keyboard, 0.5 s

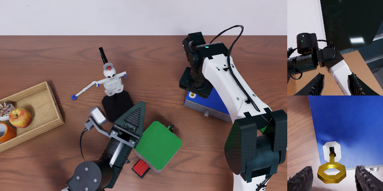R 169 707 367, 8 99 11, 88 -2 -47, 49. L -13 488 213, 46 -28 84, 3 -94 -33, 22. Camera 803, -1 90 44, 100 1 0

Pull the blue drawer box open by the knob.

R> d21 r22 s38 i11 j2 x6 L> x1
